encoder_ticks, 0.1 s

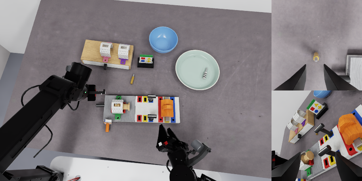R joints 67 53 22 3 42 76, 213 -93 140, 86 35 -37, -8 -62 -78, 52. L joints -17 95 68 -50 -6 -21, 334 222 75, 25 4 -97, 10 -99 -2, 25. Camera 144 5 763, 31 3 -95, 9 -100 0
2814,2654,2301,2080,2522,2913,52,1851,3128,2824,1483,1976,1804,25

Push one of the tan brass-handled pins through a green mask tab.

2814,2654,2301,2080,2522,2913,52,1851,3127,2822,1486,1983,1804,24
